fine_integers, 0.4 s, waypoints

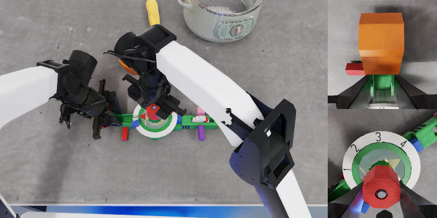R 316 26 94, -2 1 -100, -58 -82 1, 40. L 318 118 36, 0 -52 -85, 100 3 -1, 27. Camera 4 -1 706, 46 0 -89, 3 -100 2
31647,2567,9434,-29930,9493,371,3996,31801,11756,3631,18825,19467,-5430,2748

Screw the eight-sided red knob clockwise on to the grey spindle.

32073,2382,9413,-22622,21697,139,0,31799,11760,3631,18825,19469,-5432,0
